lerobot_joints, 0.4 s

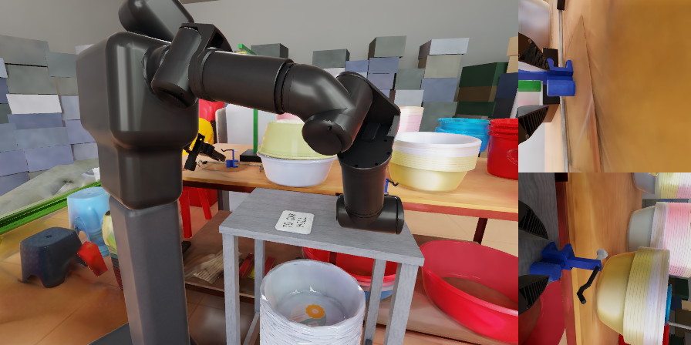R joints -62 -72 112 -82 -77 -39 -7, 552 -431 50, 95 20 -24, 23 -97 11, 39. L joints -66 80 -99 -120 -90 8 -46, 506 356 58, 84 12 -53, -13 99 0, 38. Camera -275 -706 360, 68 68 -28, 71 -71 0
{"right_j1.pos": -61.6, "right_j2.pos": -72.0, "right_j3.pos": 112.0, "right_j4.pos": -82.5, "right_j5.pos": -76.7, "right_j6.pos": -39.3, "right_j7.pos": -7.4, "right_grip.pos": 41, "left_j1.pos": -66.4, "left_j2.pos": 80.3, "left_j3.pos": -98.8, "left_j4.pos": -119.6, "left_j5.pos": -90.0, "left_j6.pos": 7.6, "left_j7.pos": -45.7, "left_grip.pos": 40}

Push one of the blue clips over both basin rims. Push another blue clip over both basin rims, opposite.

{"right_j1.pos": -60.3, "right_j2.pos": -71.3, "right_j3.pos": 111.7, "right_j4.pos": -82.0, "right_j5.pos": -79.6, "right_j6.pos": -40.5, "right_j7.pos": -7.4, "right_grip.pos": 40, "left_j1.pos": -66.4, "left_j2.pos": 80.3, "left_j3.pos": -98.8, "left_j4.pos": -119.6, "left_j5.pos": -90.0, "left_j6.pos": 7.6, "left_j7.pos": -45.7, "left_grip.pos": 40}
